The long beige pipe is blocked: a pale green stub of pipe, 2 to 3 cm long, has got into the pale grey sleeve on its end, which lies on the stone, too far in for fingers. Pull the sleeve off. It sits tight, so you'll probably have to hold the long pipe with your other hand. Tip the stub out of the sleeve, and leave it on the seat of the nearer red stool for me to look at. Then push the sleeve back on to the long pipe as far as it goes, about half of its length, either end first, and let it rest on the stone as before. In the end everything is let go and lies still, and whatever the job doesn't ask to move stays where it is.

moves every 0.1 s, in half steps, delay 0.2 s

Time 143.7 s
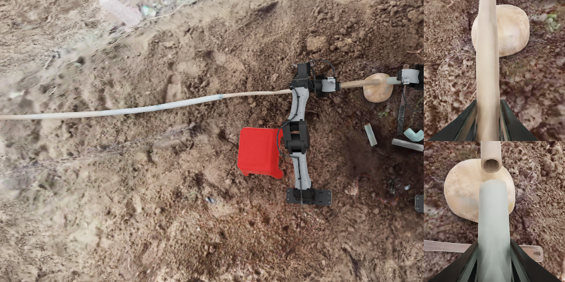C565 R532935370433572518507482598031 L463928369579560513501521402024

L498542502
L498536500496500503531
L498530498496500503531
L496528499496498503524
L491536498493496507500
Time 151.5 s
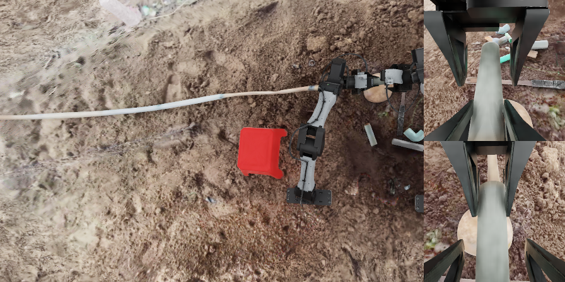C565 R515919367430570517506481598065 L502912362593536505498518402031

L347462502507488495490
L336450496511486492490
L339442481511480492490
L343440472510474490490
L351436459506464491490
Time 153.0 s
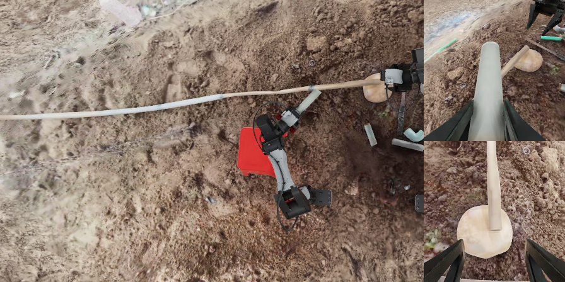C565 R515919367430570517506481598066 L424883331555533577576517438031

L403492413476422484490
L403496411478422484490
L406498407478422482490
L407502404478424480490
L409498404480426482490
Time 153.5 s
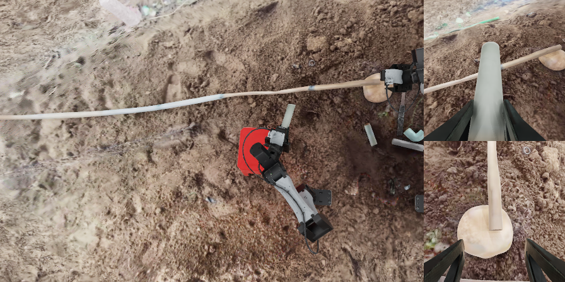C565 R515920367430570517506482598066 L408879310516541590598504481031

L411490404483428485490
L413476401485428487490
L422474408487436488490
L430476416488444490490
L443480432491458494490
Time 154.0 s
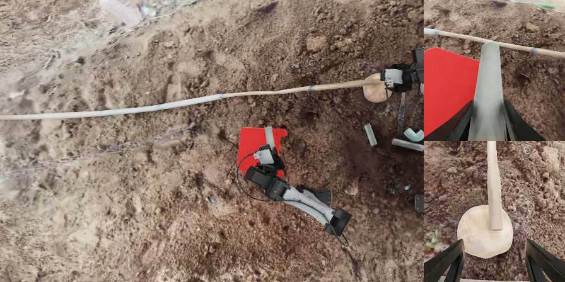C565 R515920367430570517506482598066 L394881288479555581594490532031

L452482442491466496490
L461488459493478497490
L467490470493484497490
L478490482496490499490
L484488489498494500490
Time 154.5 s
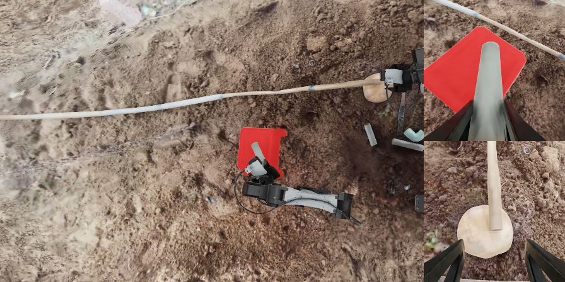C565 R515920367430570517506482598066 L387879277463560571584488553031

L486488493
L489488494
L489488494
L489488494
L491492496
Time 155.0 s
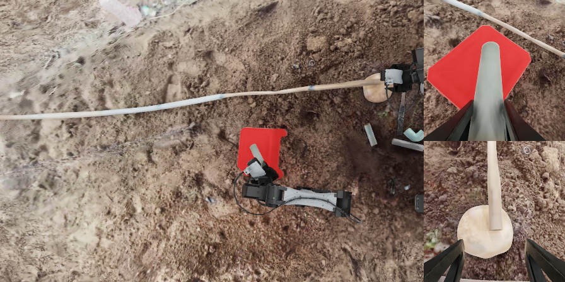C565 R515920367430570517506482598066 L386879277462560570583489555031

L496496499
hold
hold
hold
hold
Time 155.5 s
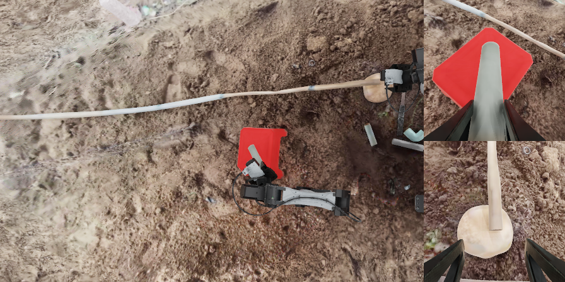C565 R515920367430570517506482598066 L385878276461561570582489555031

hold
L501508494497500496490
L502516489493500495490
L497518495486502493490
L494518499482504491490
L491510504475504489490
L492502510470504484490
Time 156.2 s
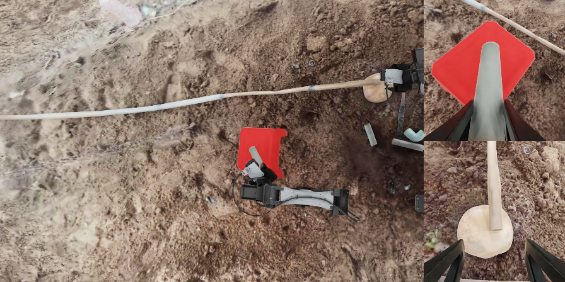C565 R515920367430570517506482598066 L384880275464566566582488556031

L488492511468502484490
L483490507466500484490
L485492505471498486490
L487492505474498491490
L492496502483496495490
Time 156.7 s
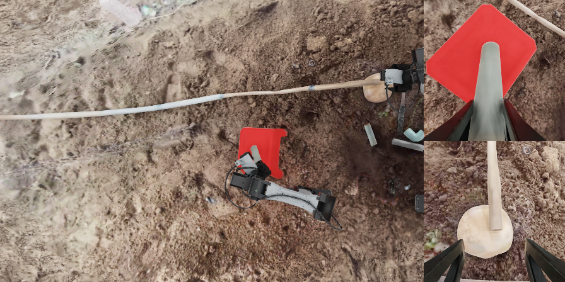C565 R515920367430570517506482598066 L381878279478581554583487554031

L496502499489496498490
L500504498494496499490
hold
hold
hold
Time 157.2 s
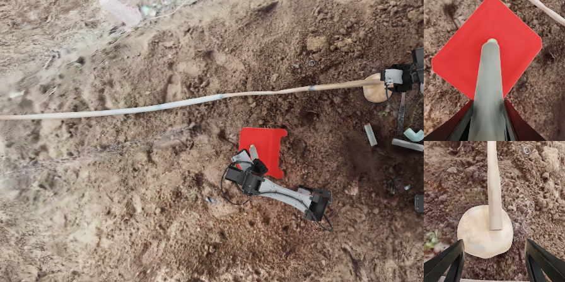C565 R515920367430570517506482598066 L380877279479585548582489556031

hold
hold
hold
hold
hold
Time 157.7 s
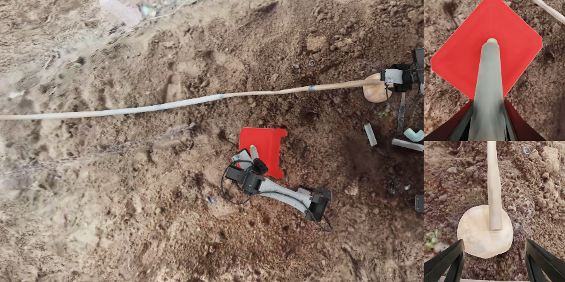C565 R515920367430570517506482598066 L380877279479586547582490556031

L503496495
L506494491
L507488484
L508484480
L510470480505504505490
L513460483510506508490
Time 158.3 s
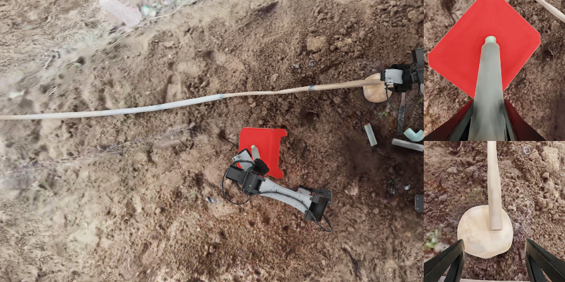C565 R515920367430570517506482598066 L382876277481587545581489557031

L526454507517514515490
L540452527524520520490
L557464560531530522490
L567478589535540523490
L576504605536548515490
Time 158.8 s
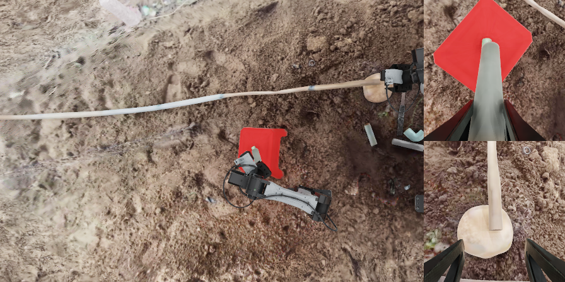C565 R515920367430570517506482598066 L386869279475581554587494549031

L579524607532550506490
L574532603529552502490
L573536598527556501490
L568536592527558501490
L570534592525564501490
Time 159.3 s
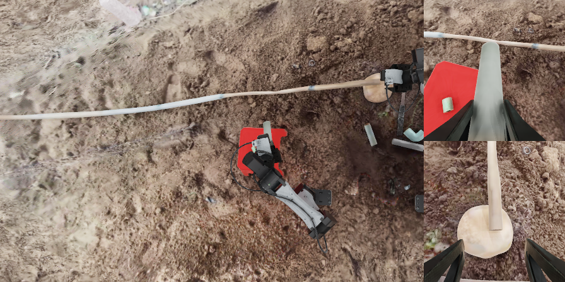C565 R515920367430570517506482598066 L399869302489560579599502512031

L571540590522568500490
L573544589520574500490
L578550582518576500490
L585552579520578500490
L592556573518580500490
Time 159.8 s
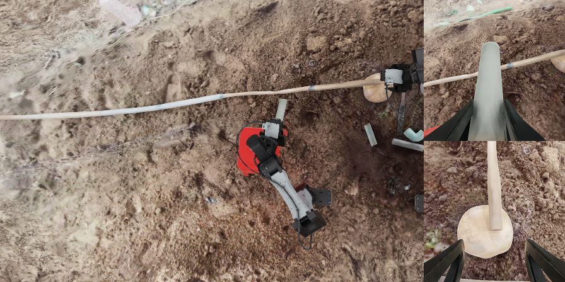C565 R515920367430570517506482598066 L409874324521546586596507472031

L595558569518582498490
L597558566518582498490
L598542570524582499490
L602534569529582500490
L603538567528584498490
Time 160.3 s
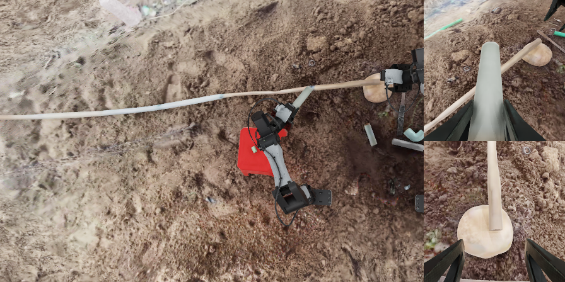C565 R515920367430570517506482598066 L424890342561542568572508431031

L614544561524582497490
L624546559528580496490
L641538551528570496490
L648530544527562493490
L655522530519550492490
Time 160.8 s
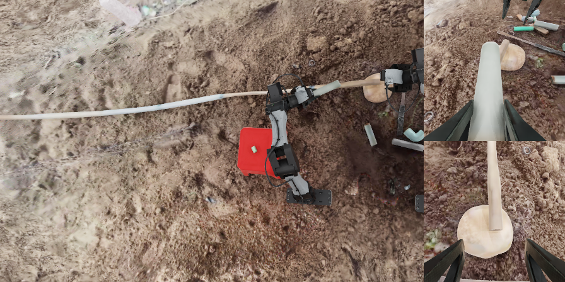C565 R515920367430570517506482598066 L448903358586540531529511405031

L657520521513540491490
L647516511506528491490
L636512507502518491490
L615510501495510493490
L598510499489504496490
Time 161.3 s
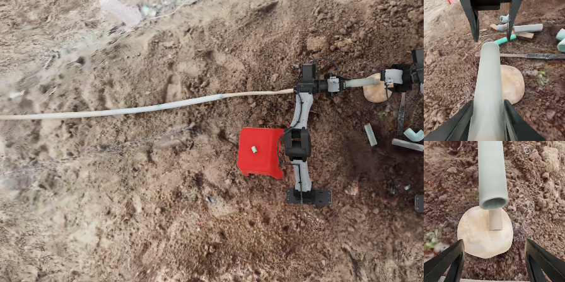C565 R515920367430570517506482598066 L481908363593536510501524403031

L579512498487500496490
L566512501489498498490
L547512501489498498490
L533512502492498500490
L521510502494498499490
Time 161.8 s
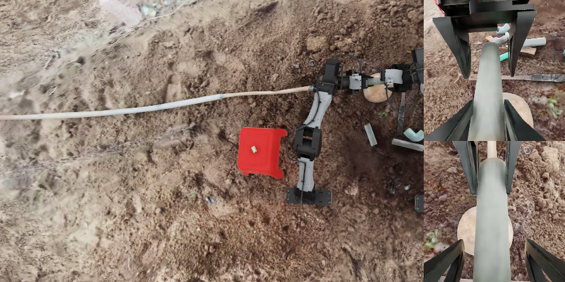C565 R515920367430570517506482598066 L500909363593535506498522402031

L513508504
L507508503
L503508504
L503508504
L502508502
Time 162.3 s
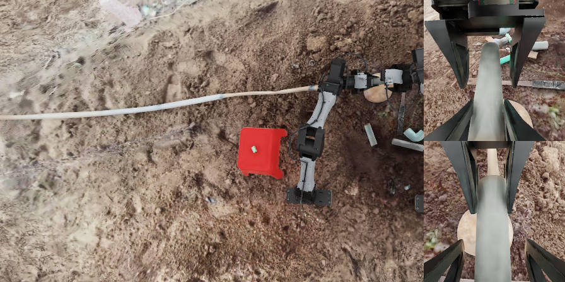C565 R515920367430570517506482598066 L502909363593536507500520402031

L502506502
L502506500
hold
hold
hold
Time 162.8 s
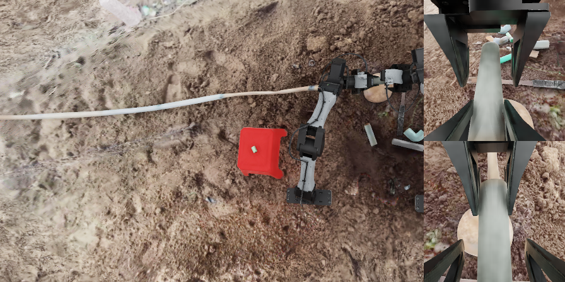C565 R515920367430570517506482598066 L502910364593536507500519402031

hold
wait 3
R500498500500500500460
R500498500500500500460
R500500500500500500460
R500498500500500500469
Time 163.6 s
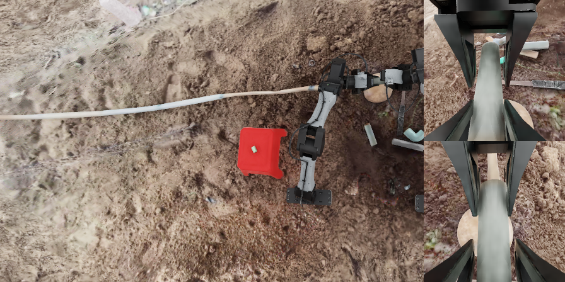C565 R515920367430570517506482598031 L502910363593535506499519402031

R500498500500500500470
R500498502500500500470
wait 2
L500500500500500500524
L500500500500500500524
L500498500500500500521
R501498504
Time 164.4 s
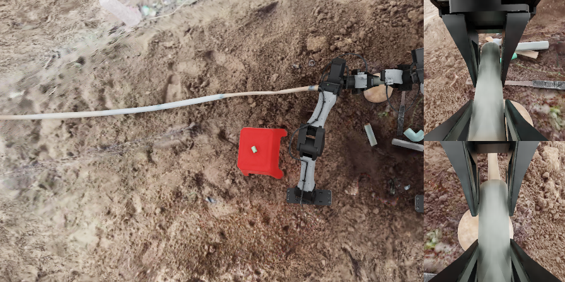C565 R515920367430570517506482598031 L503910363594534506499519402053

R501498504
hold
hold
R509500502 L482502502499498504500
R516502501499500496490 L466504503
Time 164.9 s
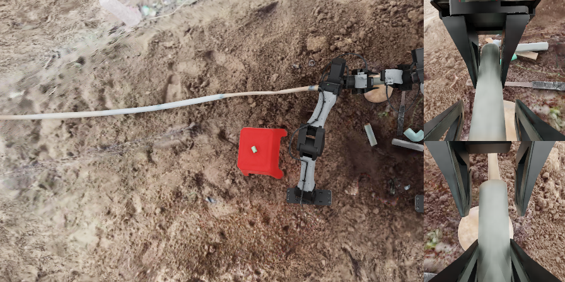C565 R515919367430570517506482598031 L503910363594534506499519402054

R533502500500500492490 L436502507502498510500
R546506503501502485490 L413498511506498511500
R558510507502504479490 L382496524513494514500
R563514508501506475490 L369496528518494517500
R555522509501506473490 L369502526521496522500
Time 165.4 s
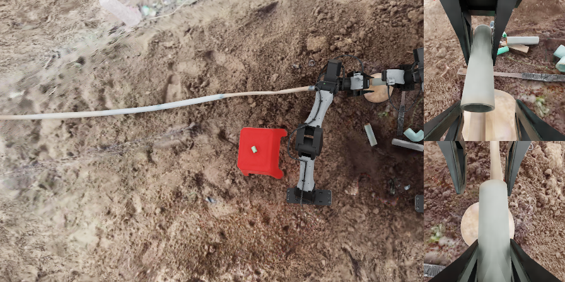C565 R520919366434573516505483598031 L493912362591541503499511401054

R547526509500506471490 L373508528524498526500
R538532509500506471490 L384536530522498530500
R532532508500506471490 L392564532519496533500
R524532505498506472490 L418590529512496530500
R518532507499506474490 L441600522505498525500
